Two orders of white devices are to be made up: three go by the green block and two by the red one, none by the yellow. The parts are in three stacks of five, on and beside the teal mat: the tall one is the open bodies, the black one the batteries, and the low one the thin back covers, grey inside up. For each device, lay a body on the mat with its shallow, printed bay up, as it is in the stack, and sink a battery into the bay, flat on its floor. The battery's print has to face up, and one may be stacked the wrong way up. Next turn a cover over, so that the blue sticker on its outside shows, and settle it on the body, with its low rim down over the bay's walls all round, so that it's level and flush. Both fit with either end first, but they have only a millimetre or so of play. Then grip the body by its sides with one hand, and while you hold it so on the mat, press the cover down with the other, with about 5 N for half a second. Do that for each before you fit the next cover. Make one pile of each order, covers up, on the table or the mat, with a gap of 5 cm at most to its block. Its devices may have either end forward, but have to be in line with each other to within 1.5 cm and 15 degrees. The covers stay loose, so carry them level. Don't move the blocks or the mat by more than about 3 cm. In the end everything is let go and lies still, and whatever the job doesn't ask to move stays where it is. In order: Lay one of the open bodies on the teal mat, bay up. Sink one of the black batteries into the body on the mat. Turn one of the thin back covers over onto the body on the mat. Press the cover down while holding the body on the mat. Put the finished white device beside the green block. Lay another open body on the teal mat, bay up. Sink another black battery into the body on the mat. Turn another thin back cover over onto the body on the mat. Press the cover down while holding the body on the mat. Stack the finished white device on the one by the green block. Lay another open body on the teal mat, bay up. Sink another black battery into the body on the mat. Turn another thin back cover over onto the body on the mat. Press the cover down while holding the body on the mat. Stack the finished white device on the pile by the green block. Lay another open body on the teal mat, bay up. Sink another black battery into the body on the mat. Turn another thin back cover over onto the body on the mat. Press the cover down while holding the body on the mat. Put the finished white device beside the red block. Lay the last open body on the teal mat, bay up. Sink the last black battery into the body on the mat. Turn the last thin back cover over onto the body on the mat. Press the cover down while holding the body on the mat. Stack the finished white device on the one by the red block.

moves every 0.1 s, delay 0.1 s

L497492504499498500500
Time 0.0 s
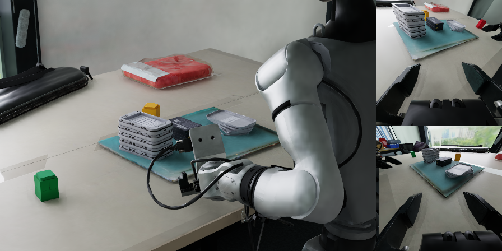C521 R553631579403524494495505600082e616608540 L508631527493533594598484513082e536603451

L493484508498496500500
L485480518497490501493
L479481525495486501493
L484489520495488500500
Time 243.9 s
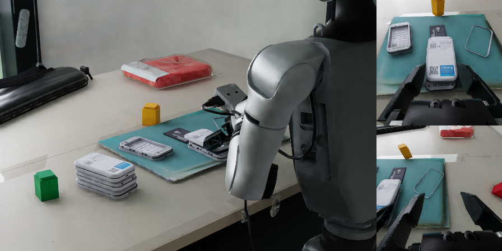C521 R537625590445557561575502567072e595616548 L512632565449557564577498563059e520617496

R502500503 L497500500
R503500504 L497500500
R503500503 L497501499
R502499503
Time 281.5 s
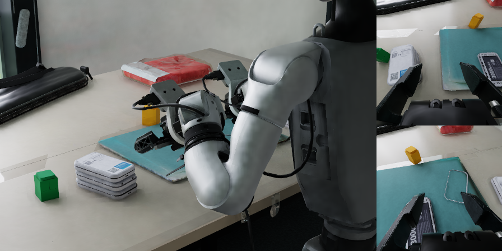C521 R514627581464559572589500545072e569616543 L482622540445554564576500565074e509611473

R509499530501513500500
R508501525501512500500
R507502522501510500500
R506502520501508500500
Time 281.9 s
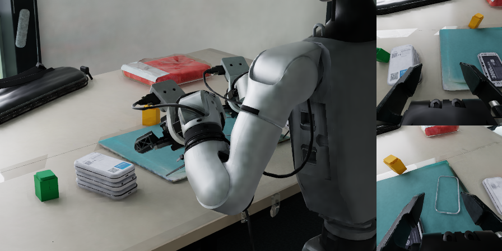C521 R517628591476560577595500530072e567615546 L482622540445554564576500565074e509611473

R505501517501507500500
R503499512501505500500e494498499
R501501508501503500500e495499498
R502503507
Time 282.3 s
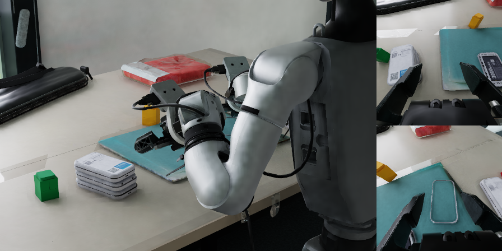C521 R519629596482560578597500523072e566614547 L482622540445554564576500565074e509611473

R500505505501501499500
R501505505
R501506505501502500500
R500504503
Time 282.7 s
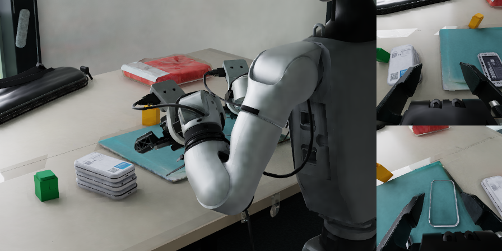C521 R519631597483560578598500522072e565614546 L482622540445554564576500565074e509611473

R500501502
hold
R500498501
R500498501
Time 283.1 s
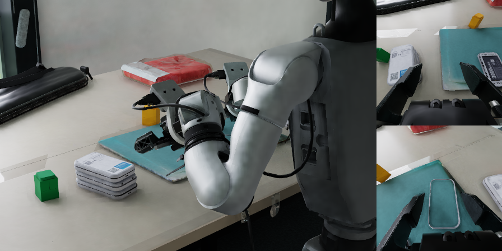C521 R519632598483560578598501520072e566614546 L482622540445554564576500565074e509611473

R499498501
R499498501
hold
R499498500
hold
R499503501
R499506501
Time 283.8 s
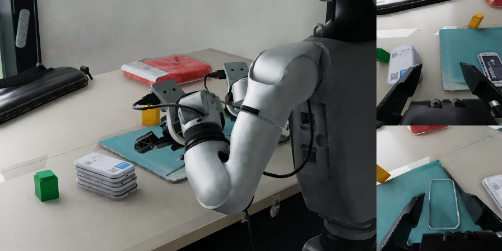C521 R519632598484560578598500520072e566614546 L482622540445554564576500565074e509611473

R500508501
R501509500
R501510500
R501510500
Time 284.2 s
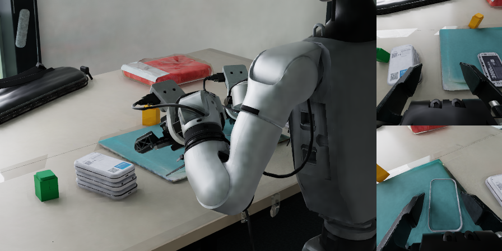C521 R519634598483559579598501521072e566615546 L482622540445554564576500565074e509611473

R502508500
R502507499
R502504499
R502503500
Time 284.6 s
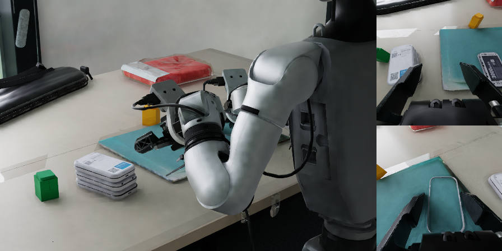C521 R519636598483559579598501521072e566615546 L482622540445554564576500565074e509611473

R502503500500500499479
R501503499500500499479
R501502499500501499488
R501502500500501500492
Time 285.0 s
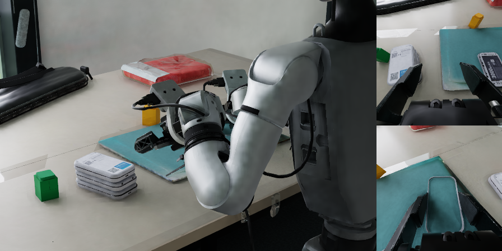C521 R519636598483559579598500521059e567615546 L482622540445554564576500565074e509611473

R502502500500500499492
R501502500499500499492
hold
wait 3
R501501500500500500514
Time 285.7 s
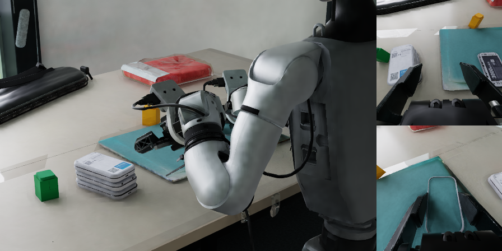C521 R519636599484559579598500520059e567615546 L482622540445554564576500565074e509611473

R501500500500500500506
hold
hold
hold
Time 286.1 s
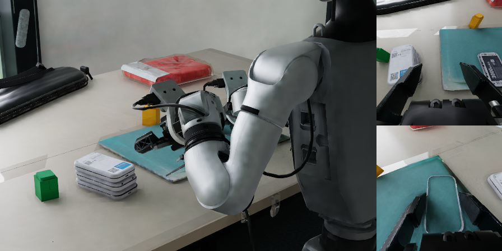C521 R519637598484559579598499521065e567615546 L482622540445554564576500565074e509611473

hold
hold
R499500500
hold
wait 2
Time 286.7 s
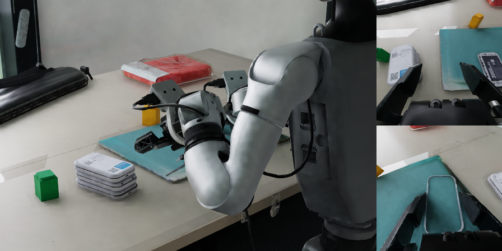C521 R519637598484559579598499520065e567615546 L482622540445554564576500565074e509611473

R500501500500500500486
R500501500500500500486
R500501500500500500492
R500500500500500500492
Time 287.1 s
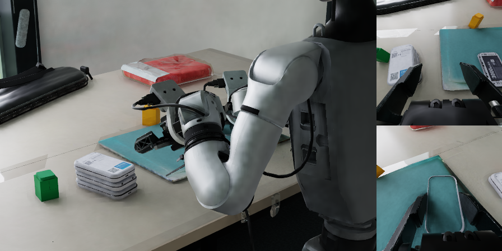C521 R519637598483559579598500520060e567615546 L482622540445554564576500565074e509611473

R500501500500500499492
hold
hold
hold
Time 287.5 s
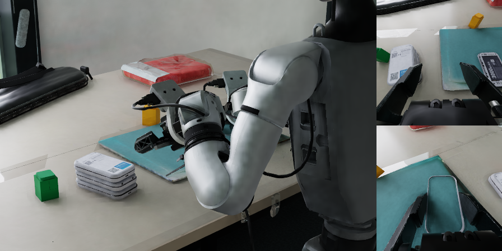C521 R519637599484559579598500520060e567615546 L482622540445554564576500565074e509611473

hold
R500497500 L501496502501501498500
R500493500 L503492504503501496500
R499487498499498503490 L506490508508502492500
R498480498498498508490 L509491510511502489500
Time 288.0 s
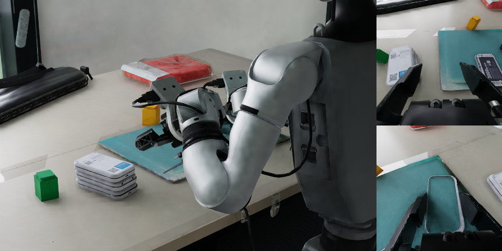C521 R520636598484559579598498521060e567615546 L483621541448554566576496564074e509611473

R494478495496495515490 L512491514515502487500
R494480494495494519490 L513491516516503485500
R492480492494492522490 L513491517517503485500
R491479492494491523490 L513491517517503485500
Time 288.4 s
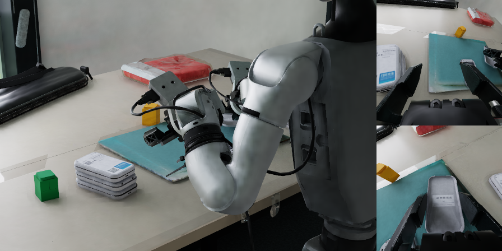C521 R518631596471561574596515525059e569616545 L487617545458550576576474560074e511613475

R491479492493491523490 L513491517517503484500
R492480492493491523490 L512490516517503485500
R492480491493491523490 L513490516517503485500
R492480491494492523490 L514490516517503485500
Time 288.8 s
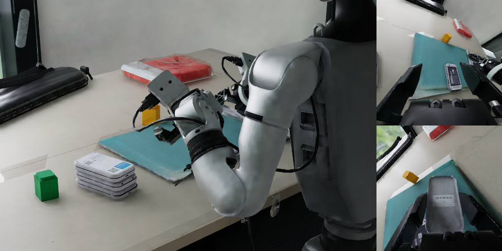C521 R515626593449557565586541532059e572617544 L492614551469540586571449549074e515615477

R492479491494492524490 L513490517517503485500
R493479491494492524490 L513491517517503485500
R493479492493492524490 L514492517516504485500
R493479492493492524490 L515492517516504485500
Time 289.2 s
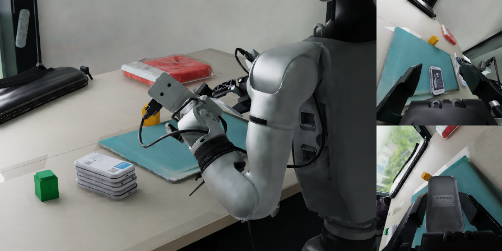C521 R513620590430546554569564534059e576618542 L496610557478526594560428534074e520617479

R493479492493492524490 L515491517516504485500
R494478492494492524490 L516491517517504485500
R495478492494492524490 L516491517517504485500
R495479492493492523490 L516491517517504485500
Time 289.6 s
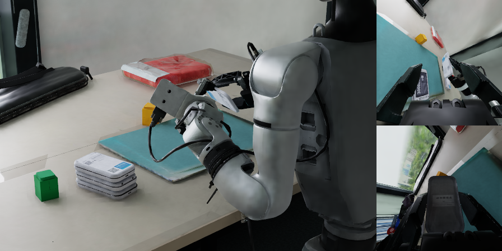C521 R510615587415530543546582534059e578619540 L500607562484510598546413516074e525619483

R495480492492492523490 L516490517517504485500
R495480492493492523490 L517490517516504486500
R497486494495495516490 L513493511511504491500
R499491497498498508490e500500498 L509495506506503496500e498500499
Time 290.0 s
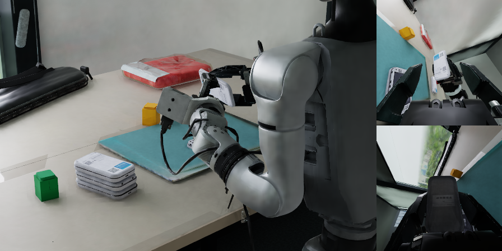C521 R509609584406511533521593529059e579619540 L503604566487494599531405499074e530619486

R501494499499500504490e500500499 L506496503503502499500e493500495
R499491497497497509490 L510492507507503495500
R499491497497497509490e500500499 L510492507507503494500e500500502
R498489496496496512490 L511492508508503493500
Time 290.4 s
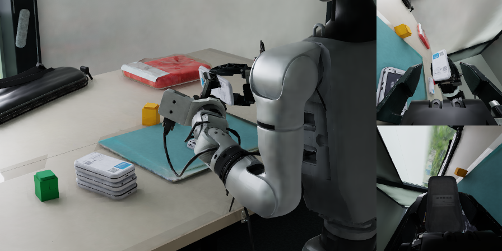C521 R508608583405506531516595528059e579620539 L504604567488491599529404495074e529619485

R498488495497496512490 L512491508508504493500
R499491496498497509490e499500499 L509493507506503495500e501500504
R499491496498497509490 L509493506506503496500
R499490495497496510490 L509493505506503496500
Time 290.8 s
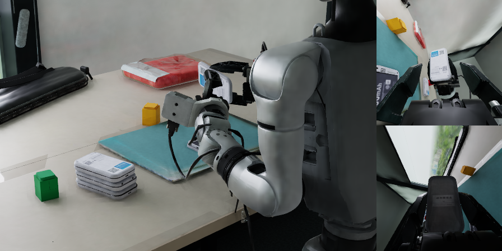C521 R508606582404497528505597525059e579620539 L505603569488486598522403489074e530619486

R499491496497497508490e499500499 L507494504505502497500e499500501
R499490496497497509490 L508493505505502497500
R499491497498498507490e502500501 L508493504504502498500e500500503
R499492498499498507490 L507493504504502498500
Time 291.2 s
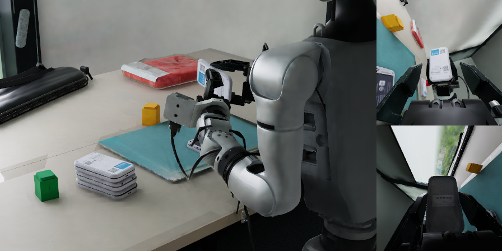C521 R507604581404490525495598521059e579620539 L506603570488483598519403485074e529619486

R499491497498498508490 L507493503504503498500
R499490496497497510490 L507494503503502498500
R499491496498498508490 L506495502502502499500
R500494498499499505490 L506494502502502499500
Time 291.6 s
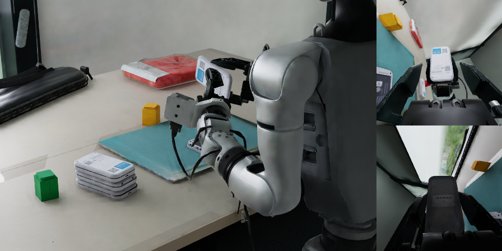C521 R507602581404483523487597519059e579620539 L506602570488481597518403484074e529619487

R500494498 L506495502502502499500
R500496499 L506495502502502499500
R500495499 L505495501
R500495499 L504496501
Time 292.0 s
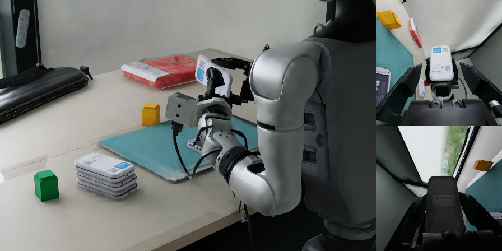C521 R507602581404482522486597518059e579620539 L507602571489481597517403483074e529619487

R500496499 L502497501
R500497499
R500498500
hold
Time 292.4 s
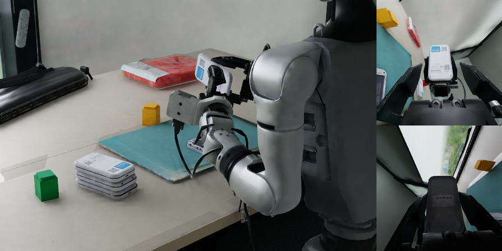C521 R507601580405480522485597519059e579620539 L508601571489480597517403482074e530619487

hold
hold
Re500500500 Le497500498
L505501506500501500500
Re500500500 L505500506e495500501
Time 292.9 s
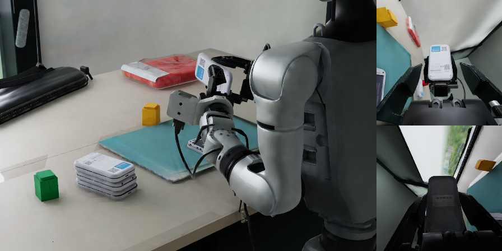C521 R507601580405480522484597518059e579620539 L508601571490479597517403481074e529619487

L507502509499502500500
Re499500500 L506502506e495500502
L507502508
Re499500500 L505502506e498500502
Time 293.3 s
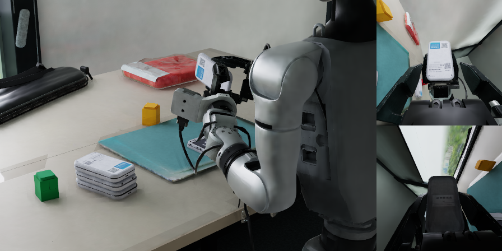C521 R507601580405480522484597518059e579620539 L511601574492479598516403481074e528619488

L506502508
L505503506
Re499500499 L502502504e497500501
L501502502
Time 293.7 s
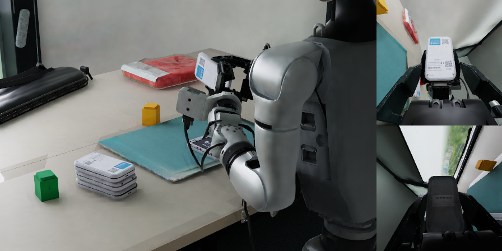C521 R507601580405480522484597518059e579620539 L513600576492479598515403481074e528619490

L501502501
hold
L499502501499500501475
L499502500499500501475
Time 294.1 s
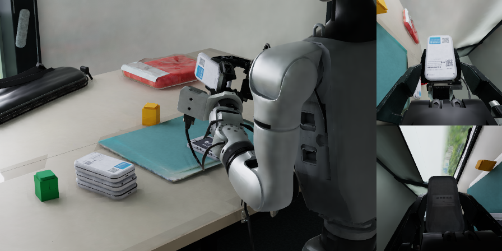C521 R507601580405480522484597519059e579620539 L513601576493480598516403481069e527619489

L498502500499500501487
L499501500500500501491
L499501500500500500491
L499500500500500500491
